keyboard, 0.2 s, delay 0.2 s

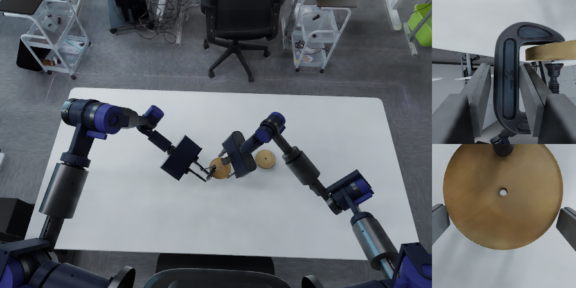R 55 1128 450, -37 93 2, -38 -17 91, 89. L -27 1122 400, 76 45 -46, 57 -13 81, 23. Camera 1236, 1 90 44, 100 -1 0

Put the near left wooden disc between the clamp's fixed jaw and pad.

R> a5 r1 w4 x41 L> x23
